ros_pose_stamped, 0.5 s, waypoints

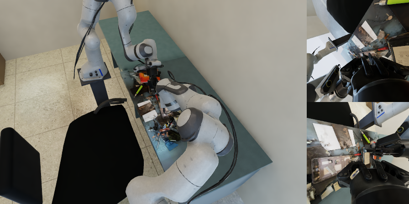R 332 88 111, -20 70 -68, 18 71 68, 34. L 296 122 101, -18 -68 -71, 60 50 -63, 20. Camera -52 -705 1112, 24 58 -78, 92 -38 0
right_pose: {position: {x: 0.3316, y: 0.0875, z: 0.1112}, orientation: {x: -0.048, y: -0.916, z: -0.376, w: 0.127}}
right_gripper: {position: 0.0339}
left_pose: {position: {x: 0.2960, y: 0.1215, z: 0.1009}, orientation: {x: 0.328, y: 0.864, z: -0.380, w: 0.038}}
left_gripper: {position: 0.0199}

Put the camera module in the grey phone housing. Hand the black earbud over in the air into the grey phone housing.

right_pose: {position: {x: 0.3340, y: 0.0895, z: 0.1185}, orientation: {x: -0.051, y: -0.911, z: -0.390, w: 0.122}}
right_gripper: {position: 0.0337}
left_pose: {position: {x: 0.3026, y: 0.1145, z: 0.1075}, orientation: {x: 0.325, y: 0.861, z: -0.388, w: 0.042}}
left_gripper: {position: 0.0002}
